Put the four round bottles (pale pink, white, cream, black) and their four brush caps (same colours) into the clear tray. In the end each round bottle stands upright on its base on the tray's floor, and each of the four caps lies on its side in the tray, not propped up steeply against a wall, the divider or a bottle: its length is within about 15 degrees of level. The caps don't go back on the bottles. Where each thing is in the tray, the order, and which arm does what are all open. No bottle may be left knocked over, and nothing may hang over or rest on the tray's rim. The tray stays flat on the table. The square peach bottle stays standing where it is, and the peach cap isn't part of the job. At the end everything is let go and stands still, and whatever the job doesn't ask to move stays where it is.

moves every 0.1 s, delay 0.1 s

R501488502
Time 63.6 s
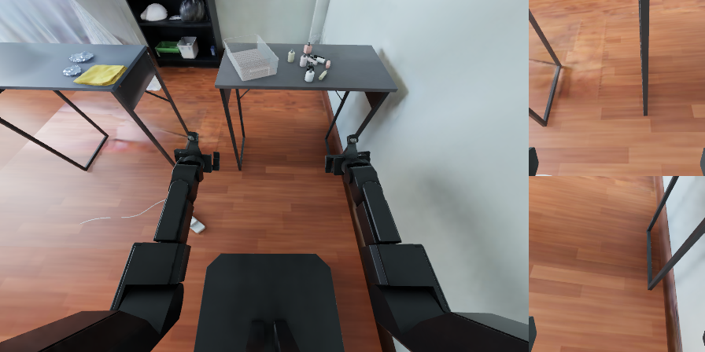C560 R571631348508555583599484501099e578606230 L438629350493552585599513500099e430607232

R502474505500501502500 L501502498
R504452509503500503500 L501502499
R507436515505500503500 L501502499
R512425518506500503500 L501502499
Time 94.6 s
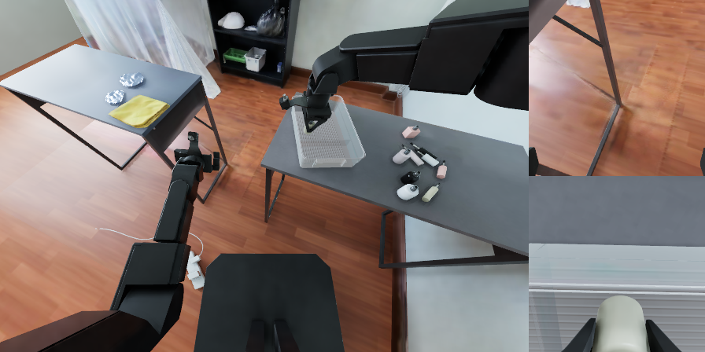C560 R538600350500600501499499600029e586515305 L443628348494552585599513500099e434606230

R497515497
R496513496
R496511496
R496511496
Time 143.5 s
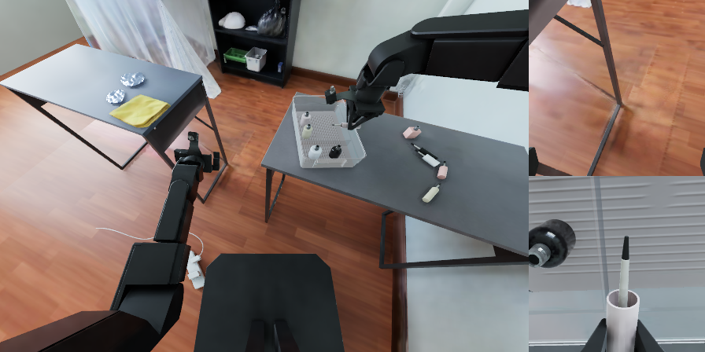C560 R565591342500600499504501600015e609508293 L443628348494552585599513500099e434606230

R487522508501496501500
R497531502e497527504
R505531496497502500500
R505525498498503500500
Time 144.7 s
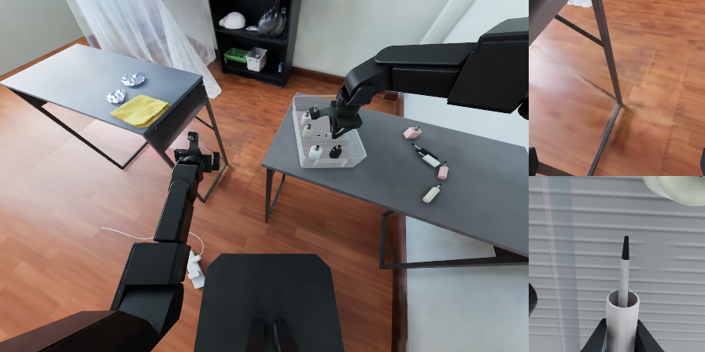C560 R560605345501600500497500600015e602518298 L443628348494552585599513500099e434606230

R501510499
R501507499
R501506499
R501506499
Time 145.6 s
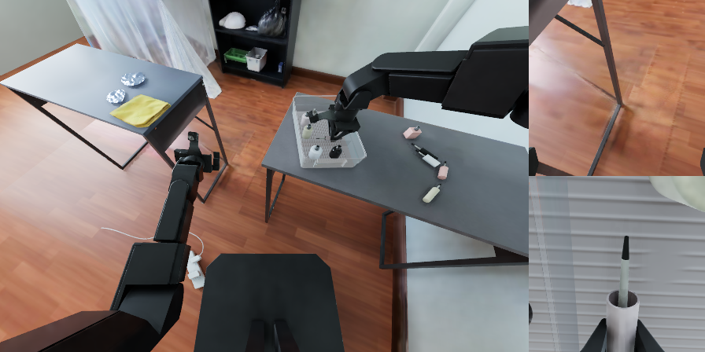C560 R560607345500600499498501600015e602520298 L443628348494552585599513500099e434606230

hold
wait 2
R501500500500500500514
R501499500500500500510
R501487502500500500506
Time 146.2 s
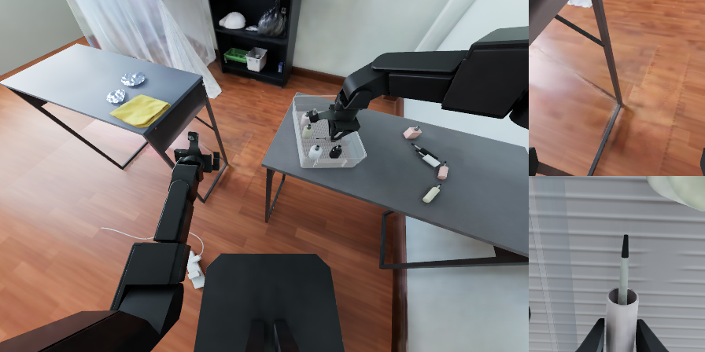C560 R560607345500600500498500600021e602519298 L443628348494552585599513500099e434606230

R500475504
R503455506501499501500
R509439508503498501500
R521450499504497500500
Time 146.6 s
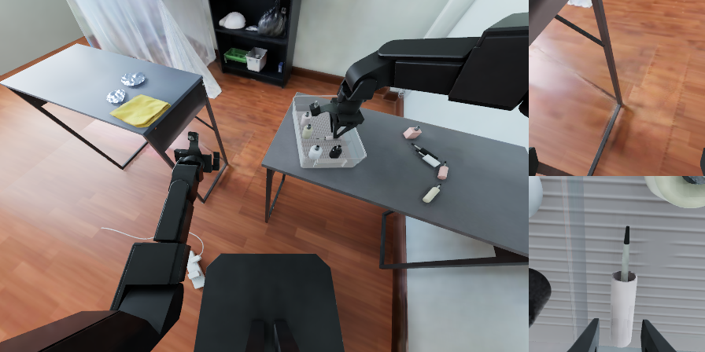C560 R559598345500600497497503600025e603516297 L443628348494552585599513500099e434606230

R530471487502495500500
R522489485500496500500
R520495485500496500500
R521495481501492500500
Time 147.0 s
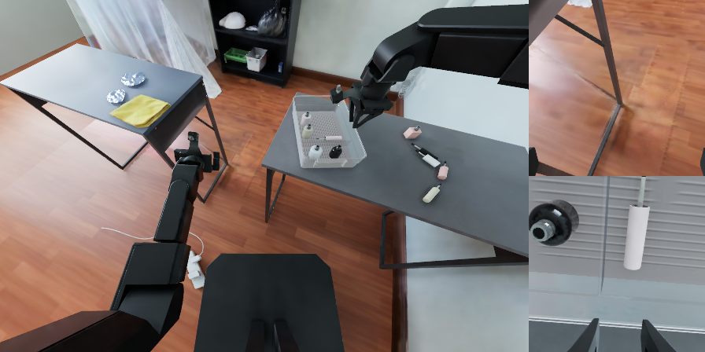C560 R569589342500600499492501600025e612509291 L443628348494552585599513500099e434606230

R527494477501491501500e530504475
R531494477500492501500e531505473
R527499476500492502500
R526502474499491501500
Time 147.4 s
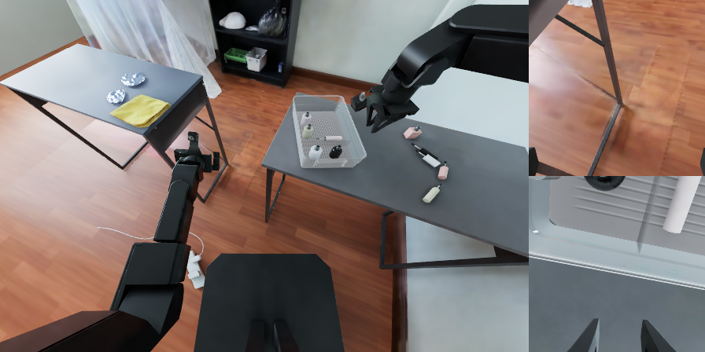C560 R579587334501600500479500598025e621510283 L443628348494552585599513500099e434606230

R525500473499491501500
R526499475500491501500
R525500474500491502505
R526500474500491501505
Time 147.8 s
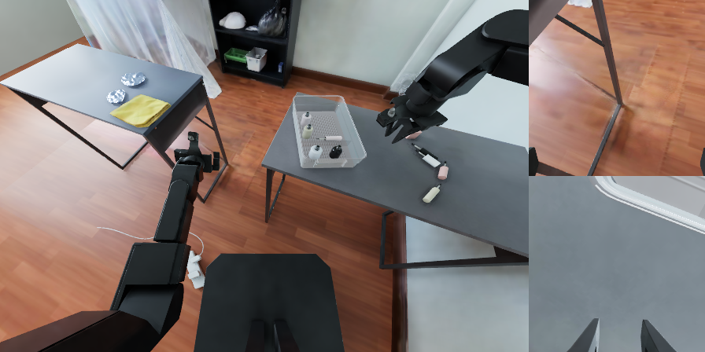C560 R589587326501600500467501595025e628512275 L443628348494552585599513500099e434606230

R525500474499491501500e519507471
R524500475500491502500e518505470
R523499474500491501500
R521501471500491501500
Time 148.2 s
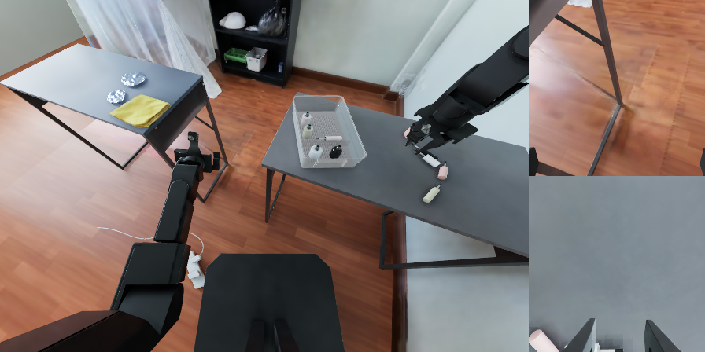C560 R602588317501600499454501589029e636515262 L443628348494552585599513500099e434606230

R521504471500491501500
R519505469499491502500e511479471
R523509468498493498500e509479475
R520505476500495498500
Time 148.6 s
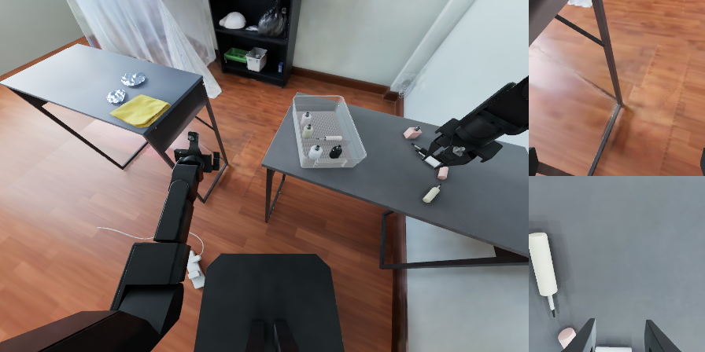C560 R610590308498600499445500584029e641513252 L443628348494552585599513500099e434606230

R512507481499496500500
R508508483
R506507489
R505507489500499500500
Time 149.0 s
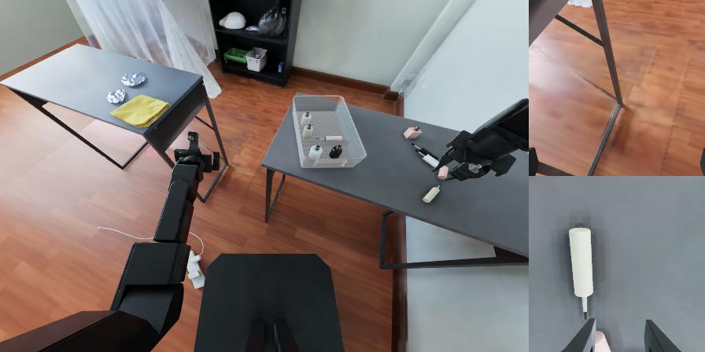C560 R616593301499600499441500581029e643510246 L443628348494552585599513500099e434606230

R505508488
R504509486
R503509487
R501509488
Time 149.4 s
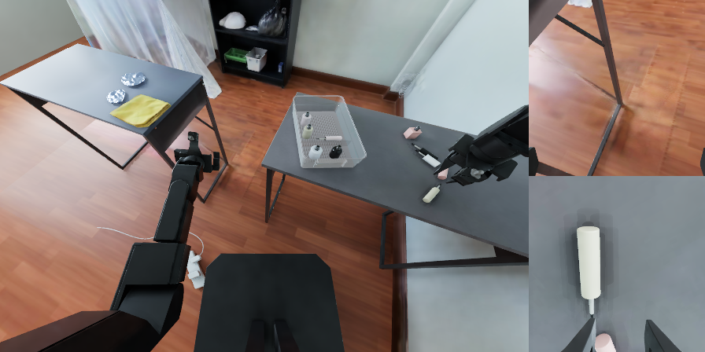C560 R618595300499600500441499581029e644510244 L443628348494552585599513500099e434606230

R501510489
R501510488
R500507489
R500505490
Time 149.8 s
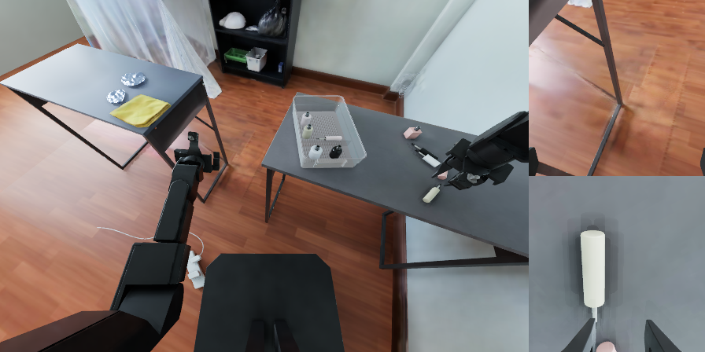C560 R618598299500600501440499580029e644511244 L443628348494552585599513500099e434606230

R500503492
R500503491
R500503492
R500503492
R500502494
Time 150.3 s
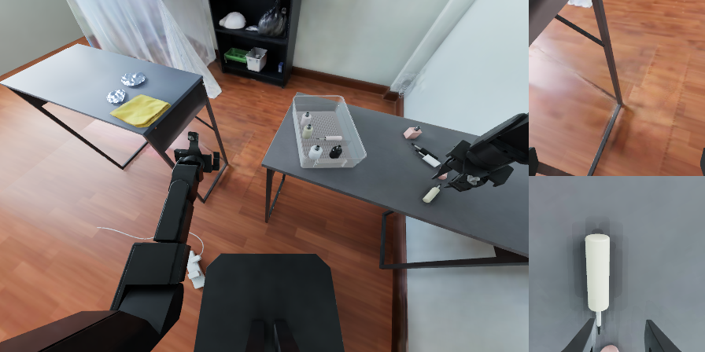C560 R618598298500600500440500580029e644511244 L443628348494552585599513500099e434606230

R499502496
R499501498
hold
hold
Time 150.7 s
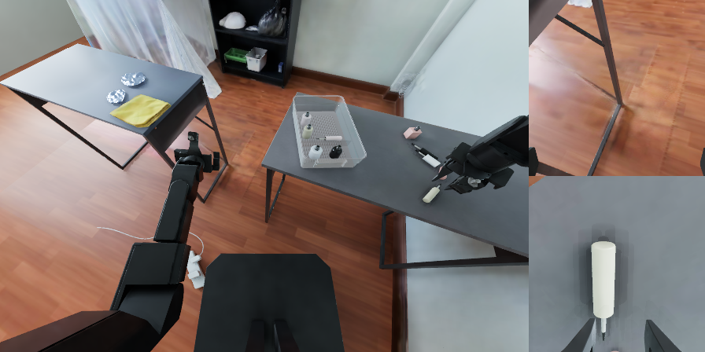C560 R618598297500600499440500580029e644511243 L443628348494552585599513500099e434606230

hold
R500509496501499499500
R499517491
R499522486
R500521489
R500516493
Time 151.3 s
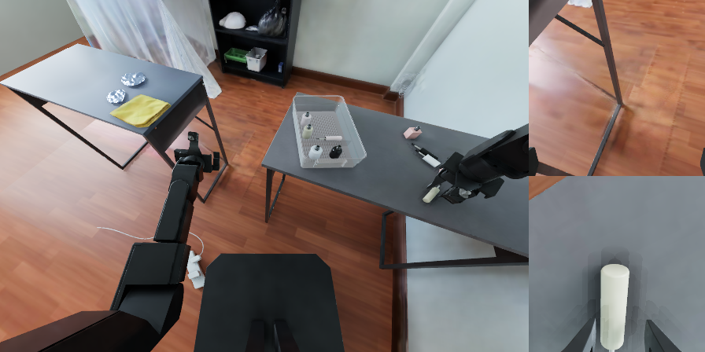C560 R618605294500600500439500579029e644512243 L443628348494552585599513500099e434606230

R502512494
R502506498
R502503500
R502502500500501500480
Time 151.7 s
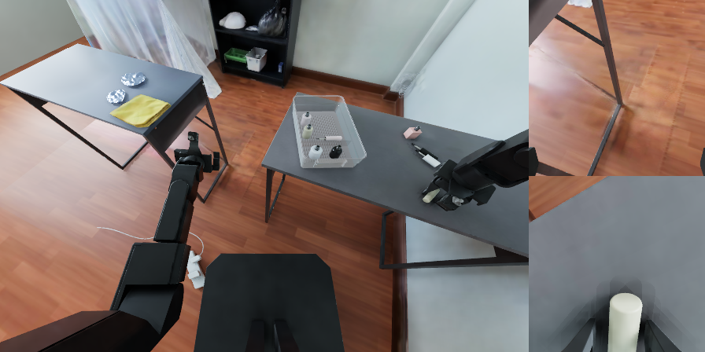C560 R617608292500600500439500579029e644514243 L443628348494552585599513500099e434606230

R502502500499501500480
R503502499499501499490
R503502500500501499495
R502502500499501500495
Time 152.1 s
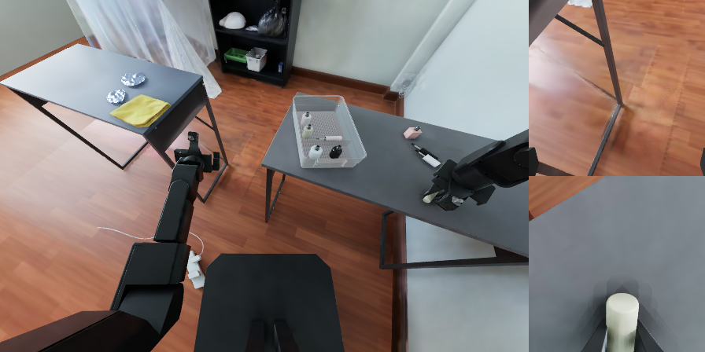C560 R617608292500600501439499579015e644514243 L443628348494552585599513500099e434606230

R503502500499501500495
R502488507500501499504
R502475513
R492461531503501500500
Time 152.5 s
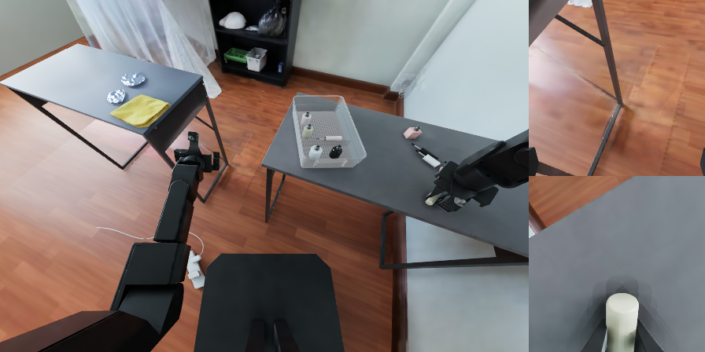C560 R618607290500600496440503580015e644513243 L443628348494552585599513500099e434606230

R485454543505502500500
R477466541505500502500
R483479533506500501500
R490487520503501500500
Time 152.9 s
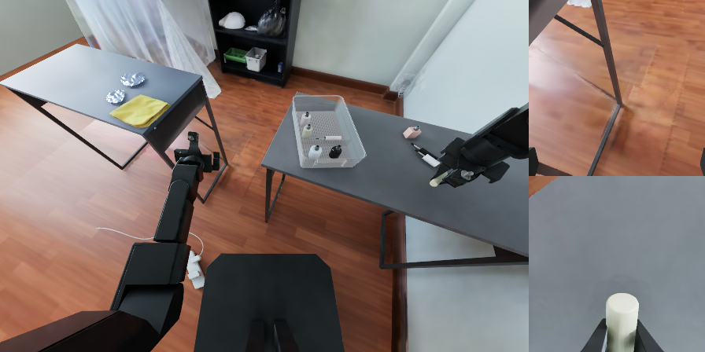C560 R614596299500600497442503582015e643511247 L442628348494552585599513500099e434606230

R493488518503501500500
R490490518503500501500
R490489518503500501500
R491490517e495491512
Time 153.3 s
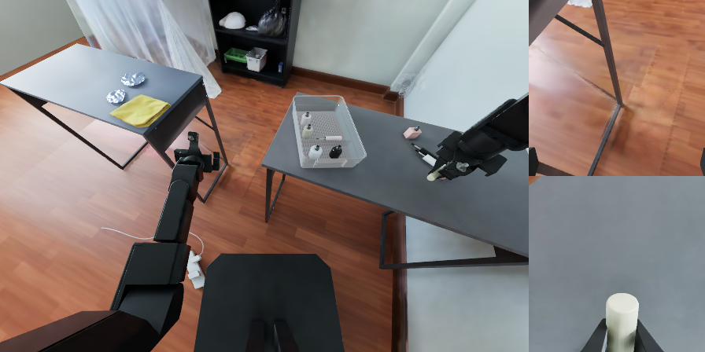C560 R612594301500600496444503583015e642511250 L443628348494552585599513500099e434606230

R491490518503500500500e494489512
R496490515503500499500
R496493511
R498494509
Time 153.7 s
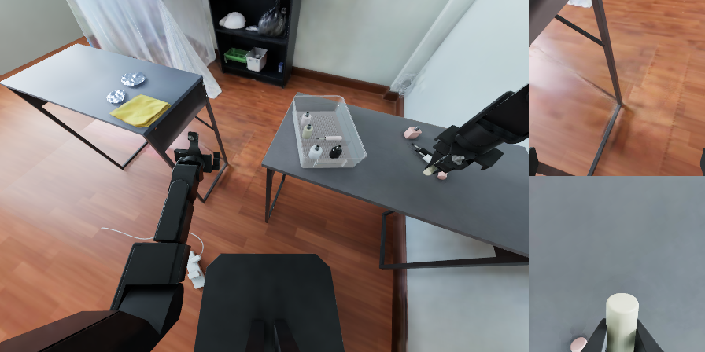C560 R610592304500600498445502583015e641509252 L443628348494552585599513500099e434606230

R497494509
R497494509
R497494509
R497494509
R498496508
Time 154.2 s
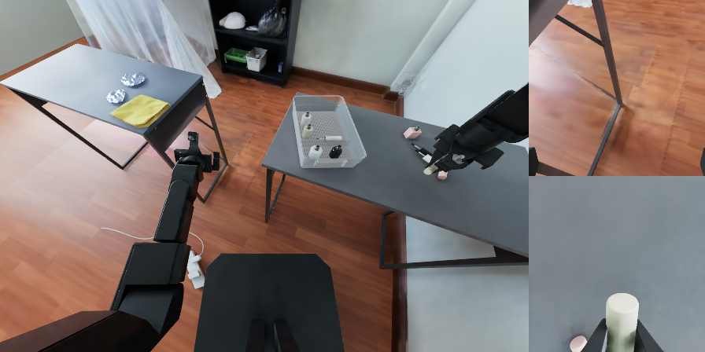C560 R610591305500600498445501584015e641509252 L443628348494552585599513500099e434606230

R498498504
R499499502
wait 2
R491498508500501500500
R484496514500503500500
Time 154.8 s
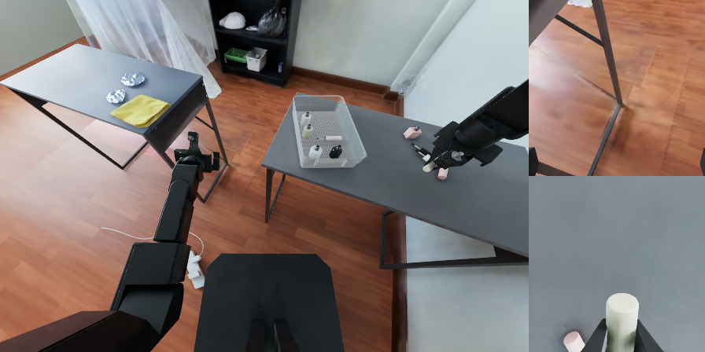C560 R609591306500600499446501584015e640509254 L443628348494552585599513500099e434606230

R476497522501504500500
R474501520500505500500
R476506518499506500500e483495530
R477506519499507500500e481488530
